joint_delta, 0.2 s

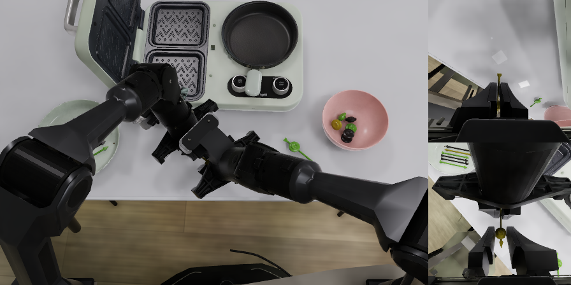R joints 56 101 -58 -15 23 21, 246 35 65, 32 36 -88, 74 -68 -1, 20. L joints -28 114 -75 -24 61 -62, 275 65 52, -24 -25 -94, 73 -68 0, 2. Camera 2 -4 857, 34 4 -94, 0 -100 -4

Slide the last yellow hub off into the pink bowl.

R502488516496497506494 L508507496500500509498
